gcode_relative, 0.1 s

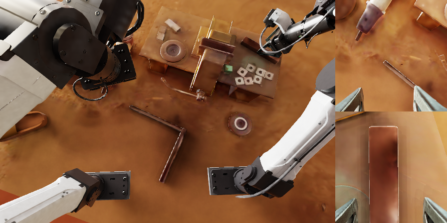R 471 -379 145, 28 33 -90, 78 -63 2, 65. L 281 127 306, 39 11 -92, 25 -97 0, 49. Camera 82 11 650, 27 -2 -96, -4 -100 1

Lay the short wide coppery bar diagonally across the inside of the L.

T1 G91 G1 X0.6 Y-0.6 Z-2.2 A0.0 B0.0 C0.0 S66.1
T2 G91 G1 X0.0 Y0.0 Z0.0 A0.0 B0.0 C0.0 S50.5
